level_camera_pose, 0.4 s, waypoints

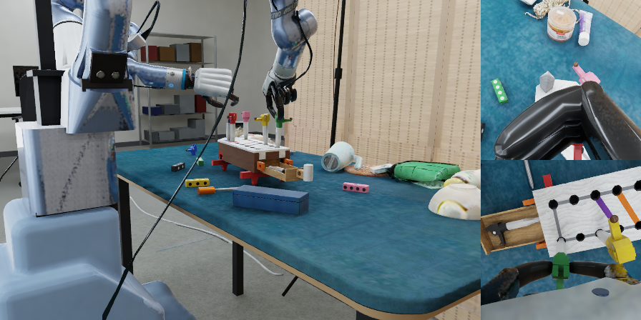R 103 93 1117, -4 100 0, -24 -1 97, 15, tips -5 98 111, -22 109 141, -25 79 89, -39 79 74, -58 82 68. L -41 62 1264, 30 74 60, 95 -14 -30, 24, tips 3 96 120, 24 116 143, 24 77 86, 39 75 74, 56 75 66. Camera 266, 0 18 98, 100 0 0
R526523529496600500476499597015t500500500i500500500m500500500r500500500l500500500 L490515566530574560595486470024t500500500i500500500m500500500r500500500l500500500

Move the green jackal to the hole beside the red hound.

R525521529500600499476500597000 L479520588527590533595469507033
